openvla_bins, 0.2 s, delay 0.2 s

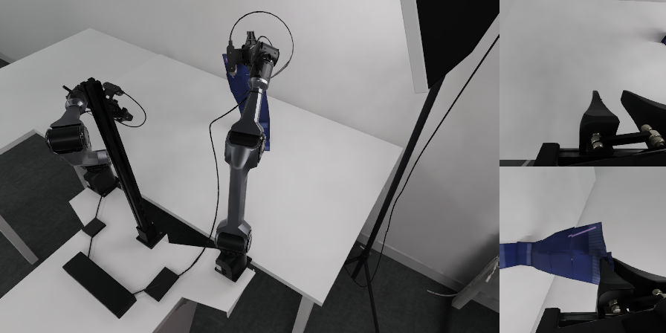R -13 -373 1159, -25 -30 92, -6 -94 -33, 12. L -479 -196 1340, 34 15 93, 84 40 -38, 41. Camera 1002, 1 -69 -73

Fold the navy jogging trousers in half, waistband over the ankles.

117 107 112 155 130 132 0 128 128 128 128 128 128 106
